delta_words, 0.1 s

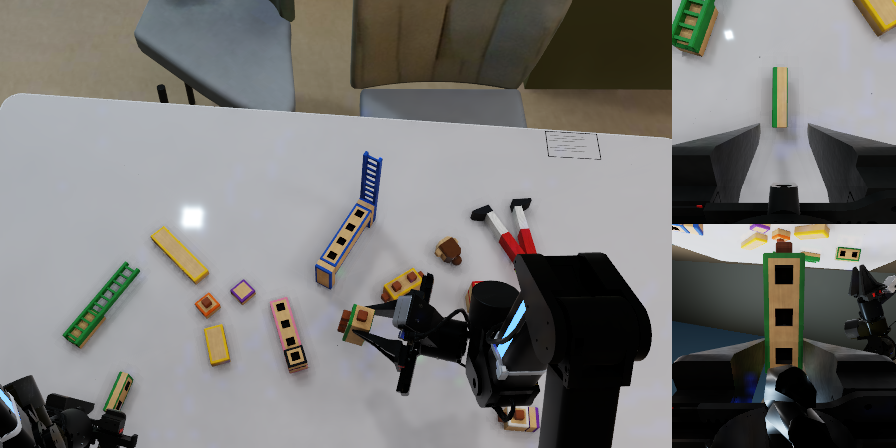R 46 852 337, -95 16 28, -27 9 -96, 31. L -341 970 239, 13 87 48, 97 0 -25, 44. Camera 1023, 1 86 50, 100 -1 0

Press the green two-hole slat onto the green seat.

R right 0 close 31 L away 1 tipaway 0 close 1
